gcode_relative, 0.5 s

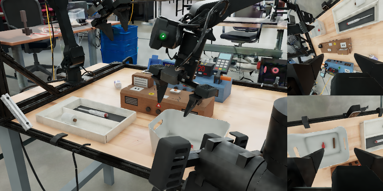R -238 -123 128, -15 21 -97, 18 97 18, 79. L -61 166 273, -11 -48 -87, 21 84 -49, 79. Camera -844 -372 426, 81 45 -38, 49 -87 -1

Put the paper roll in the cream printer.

T1 G91 G1 X-0.2 Y0.3 Z0.3 A0.0 B0.0 C0.0 S79.7
T2 G91 G1 X-105.3 Y-3.9 Z-101.8 A14.0 B16.0 C2.5 S79.8
